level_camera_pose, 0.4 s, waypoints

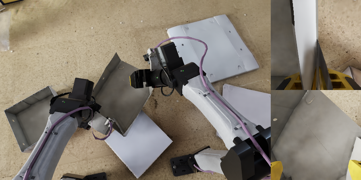R 29 650 285, -54 80 26, 83 47 28, 81. L -171 715 157, 3 99 13, -49 13 -86, 3. Camera 812, 0 94 35, 100 0 0
R507662321446580526583547528081 L457679289503599513451513414003

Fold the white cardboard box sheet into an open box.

R495663317447581526584547527080 L457679289502599513450512414002
